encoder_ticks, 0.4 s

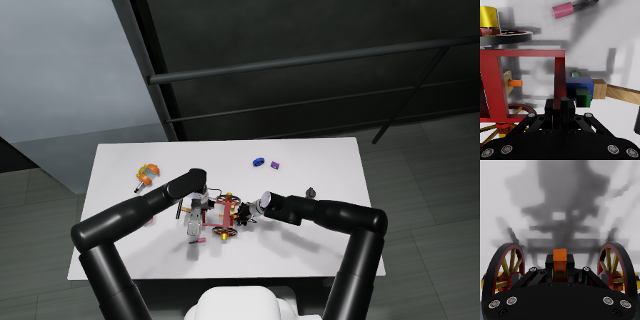R joints 89 29 -118 -88 -113 -21 -22, 424 -10 52, 8 50 -86, -99 16 0, 13. L joints -106 27 123 -86 10 -43 -59, 444 117 120, 0 1 -100, 15 99 1, 12. Camera 50 -2 1277, 46 -3 -89, -6 -100 0
3062,2374,710,1047,767,1808,1793,13,847,2360,3442,1073,2157,1560,1372,12

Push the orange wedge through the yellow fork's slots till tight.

3062,2373,710,1048,766,1810,1792,0,850,2370,3441,1074,2168,1549,1390,25
